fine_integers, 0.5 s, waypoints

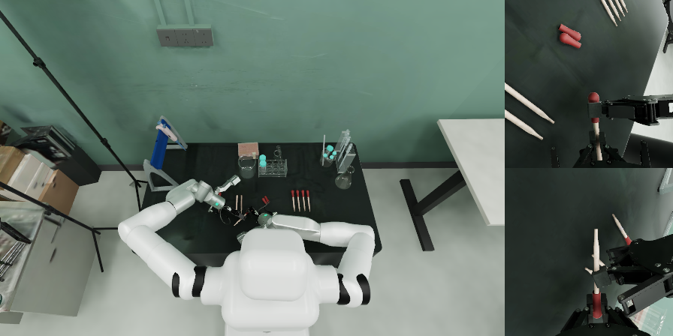R 384 85 59, 52 52 -68, 45 51 73, 11. L 357 117 62, -16 -68 -72, -52 -56 65, 5. Camera -120 35 1283, 53 3 -85, 4 -100 -1
38416,8474,5885,9512,24393,10442,1076,35736,11712,6219,22614,-7153,785,520

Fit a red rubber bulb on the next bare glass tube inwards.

38023,8764,5878,9477,24518,10535,2828,35757,11648,6261,22587,-7160,812,0
